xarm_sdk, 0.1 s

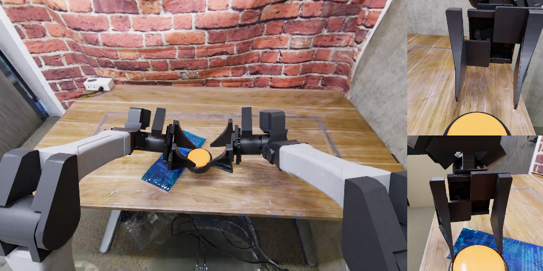R 417 -20 144, 12 98 -19, 99 -12 -2, 74. L 427 44 122, 4 -98 -18, -100 -4 3, 66. Camera 51 -4 616, 69 2 -73, 3 -100 0
right.set_servo_cartesian([416.6, -20.1, 143.9, -174.7, -79.1, 77.8])
right.set_gripper_position(849)
left.set_servo_cartesian([427.1, 44.0, 122.2, 170.7, -79.5, -78.3])
left.set_gripper_position(763)

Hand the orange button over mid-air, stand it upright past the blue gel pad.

right.set_servo_cartesian([420.6, -6.9, 129.6, -169.1, -77.9, 70.8])
left.set_gripper_position(297)
